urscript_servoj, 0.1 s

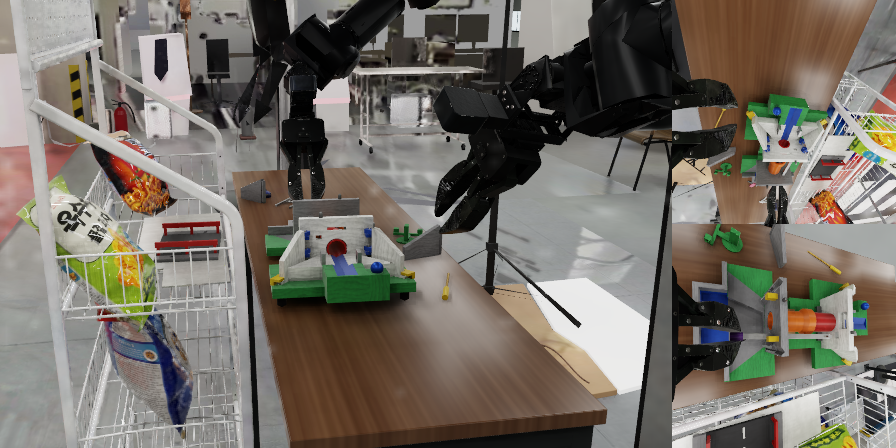R joints 94 -125 -66 -83 -45 9 45, 480 -216 89, 5 54 -84, 99 -11 -1, 12. L joints -57 83 -82 -128 136 20 25, 355 151 162, 31 -56 -77, 5 -80 60, 21. Camera 698 1046 438, -20 -94 -29, -98 21 0
servoj([1.6466, -2.1838, -1.1598, -1.4426, -0.7776, 0.1630, 0.7827]) # right
rq_move(223) # right
servoj([-0.9865, 1.4411, -1.4267, -2.2405, 2.3688, 0.3499, 0.4365]) # left
rq_move(197) # left

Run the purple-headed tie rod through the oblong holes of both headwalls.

servoj([1.6513, -2.1885, -1.1640, -1.4401, -0.7827, 0.1487, 0.7874]) # right
rq_move(255) # right
rq_move(196) # left
